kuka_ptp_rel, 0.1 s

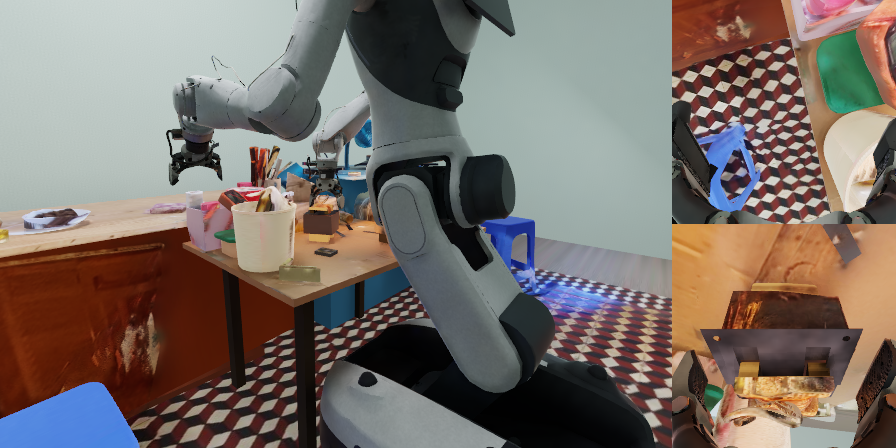R joints -7 -71 -37 -70 130 38 -22, 381 -105 107, -6 12 -99, -90 -44 0, 115. L joints 81 -65 -95 -98 60 -17 -67, 454 345 242, 52 -16 -84, -28 -96 0, 121. Camera -515 811 352, 66 -71 -23, -74 -68 0

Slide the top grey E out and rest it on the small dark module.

R: PTP_REL {A1 0.79, A2 2.76, A3 -0.16, A4 -1.11, A5 -1.97, A6 -0.02, A7 3.49}
R: GRIP(115.9)
